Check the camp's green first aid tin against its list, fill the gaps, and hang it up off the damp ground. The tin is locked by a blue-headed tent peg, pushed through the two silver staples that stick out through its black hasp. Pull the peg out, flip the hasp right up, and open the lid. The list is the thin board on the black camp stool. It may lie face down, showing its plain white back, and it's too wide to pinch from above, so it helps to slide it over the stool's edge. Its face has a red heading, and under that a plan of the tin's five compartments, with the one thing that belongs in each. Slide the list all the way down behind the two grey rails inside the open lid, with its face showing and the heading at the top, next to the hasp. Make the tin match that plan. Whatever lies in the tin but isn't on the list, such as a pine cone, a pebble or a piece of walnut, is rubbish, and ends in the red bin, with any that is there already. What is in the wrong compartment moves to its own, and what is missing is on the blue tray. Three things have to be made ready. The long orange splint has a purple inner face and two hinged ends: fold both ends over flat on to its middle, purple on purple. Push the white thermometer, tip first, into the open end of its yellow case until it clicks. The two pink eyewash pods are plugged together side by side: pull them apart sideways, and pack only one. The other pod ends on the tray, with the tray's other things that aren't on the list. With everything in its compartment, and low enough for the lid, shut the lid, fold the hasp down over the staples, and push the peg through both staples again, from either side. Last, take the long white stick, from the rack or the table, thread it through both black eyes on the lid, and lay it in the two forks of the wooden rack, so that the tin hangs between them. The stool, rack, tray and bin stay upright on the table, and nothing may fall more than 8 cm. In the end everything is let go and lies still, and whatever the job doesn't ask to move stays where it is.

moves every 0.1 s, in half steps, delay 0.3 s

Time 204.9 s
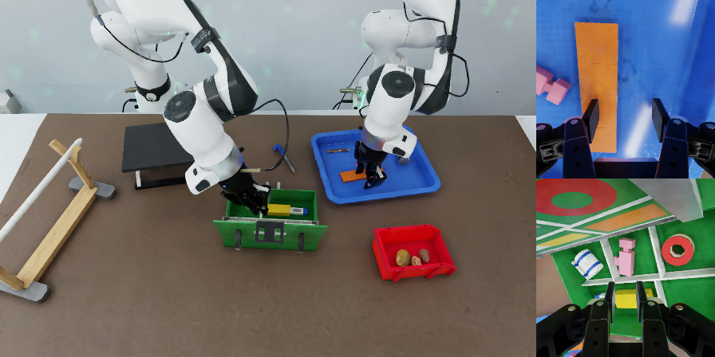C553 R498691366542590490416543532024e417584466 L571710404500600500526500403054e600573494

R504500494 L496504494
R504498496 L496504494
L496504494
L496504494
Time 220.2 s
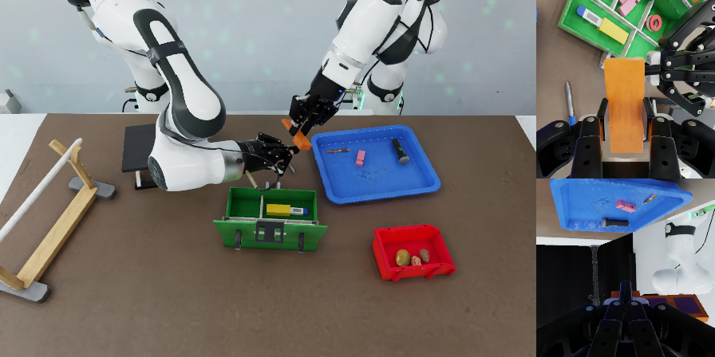C553 R520667397583533546453497588000e411588459 L519661404455587478422450463034e607571514

R437454607494506502500
R451438601494506502500
R481428578494508502500
R505424558494508500500
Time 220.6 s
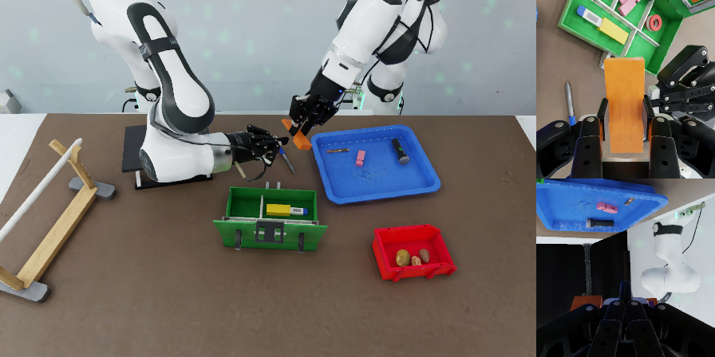C553 R512667407582532547451496587000e409583465 L519661404455587478422450463034e607571514

R528440526496508500500
R544454507498508500500
R542478491500506502500
R538494478500508502500
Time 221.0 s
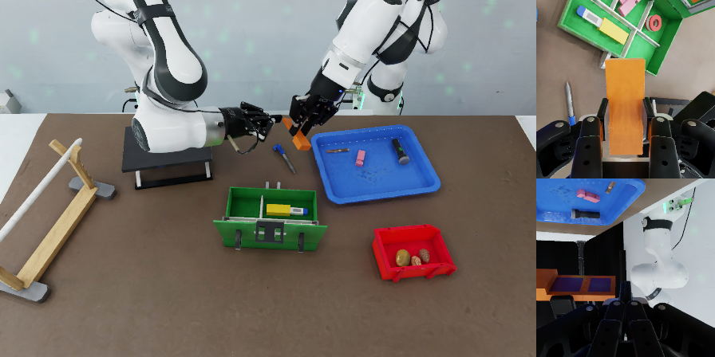C553 R510658418582533546452498587000e408576478 L519661404455587478422450463034e607571514

R528498476500508500500
R520500478502506500500
R516498480502506500500
R514498482502506500500
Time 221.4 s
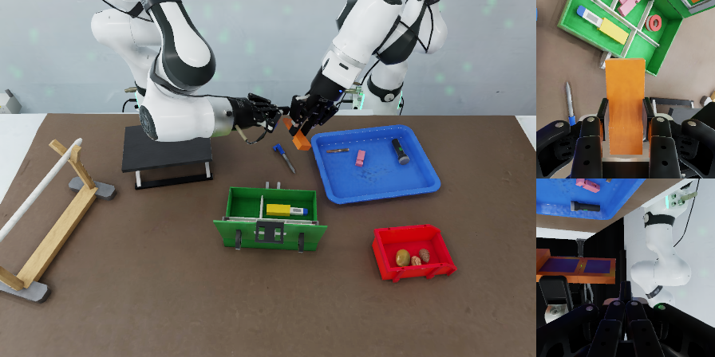C553 R514655419582534546452499588000e409575481 L519661404455587478422450463034e607571514

R514498484502506500500
R514496486502506500500
R512496488
R508498492
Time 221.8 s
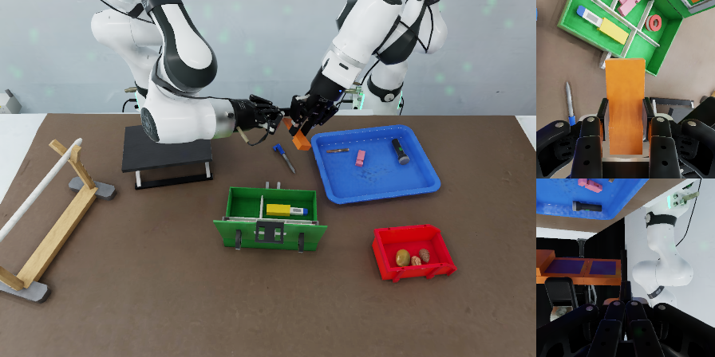C553 R515655418582534546452499588000e409576480 L519661404455587478422450463034e607571514

R504500494
R500500496
hold
hold
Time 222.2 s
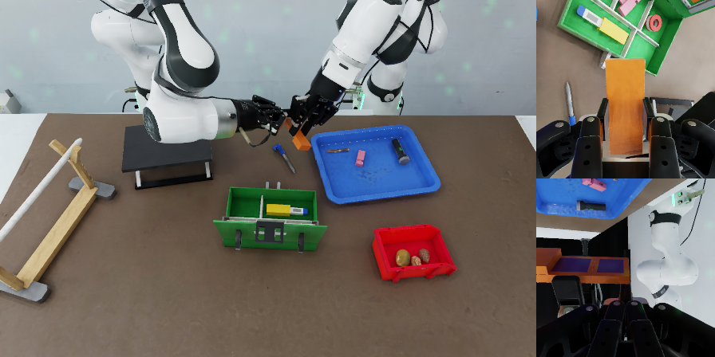C553 R517654417583534544454498589000e410576480 L519661404455587478422450463034e607571514

hold
hold
hold
R496504502502502500500
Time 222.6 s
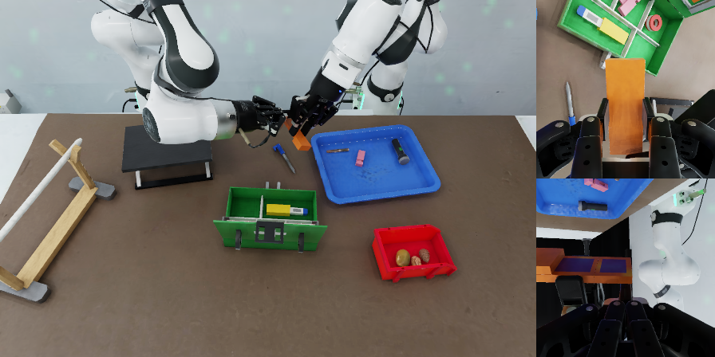C553 R517655416584534544454498589000e410576479 L519661403455587478422450463034e607571514

R494508504504504502500
R488522504506506504500
R480534506508506504500
R476544504506506504500
R474548500504504502500
R478546490
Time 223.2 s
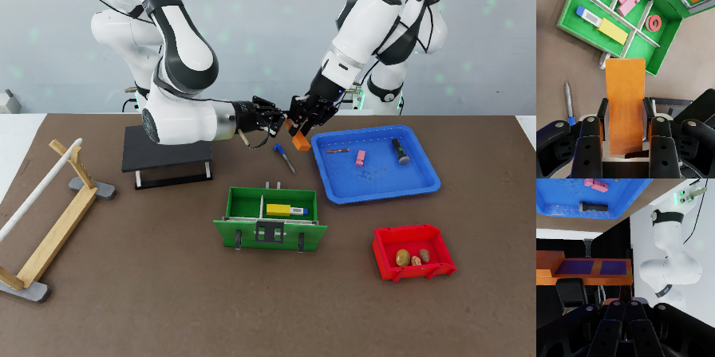C553 R516655416584533543455496589000e410576479 L518661403455587478422450463034e607571514

R482544482
R488542472
R492538466
R501526460494498498500
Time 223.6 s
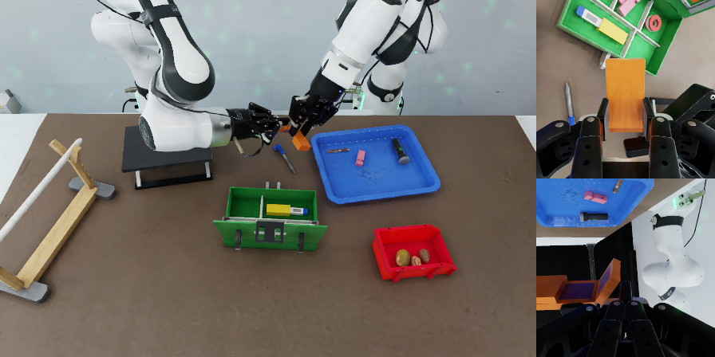C553 R514661415584533542458492590000e409577477 L518661403455587478422450463034e607571514

R507520456494496500500
R512508462492494500500
R514502470492494502500
R512496482494494502500
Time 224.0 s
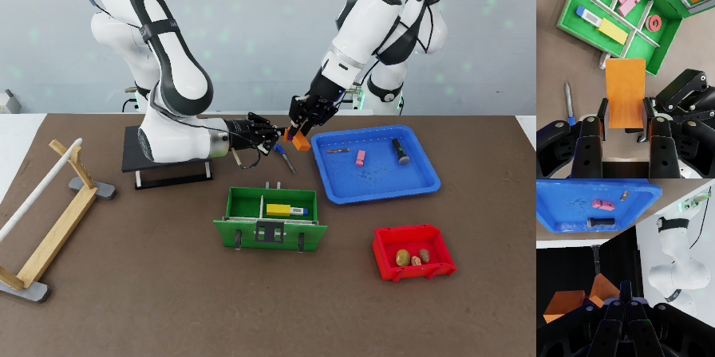C553 R514665410585532541460491591000e410579472 L518661403455587478422450463034e607571514

R512492490494494504500
R508490498496494504500
R508488500496494504500 L500504502
R506490502496494504500 L500504502
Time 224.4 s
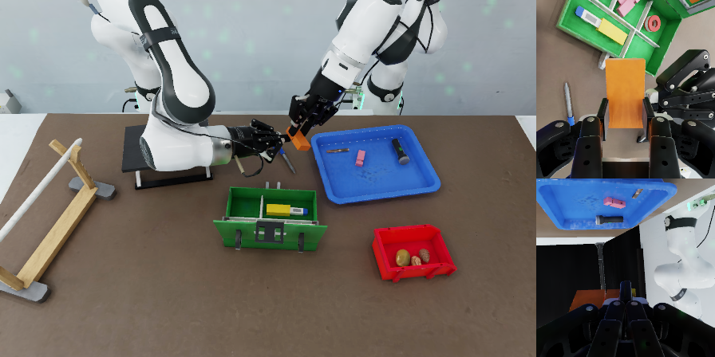C553 R516665405586531540460493591000e410581468 L518661403455586478422450463034e607571514

R506490502496494504500 L500504502
R506490502498494504500 L500504504
R506490504498494504500 L500504504
R506490504498494504500 L500504504
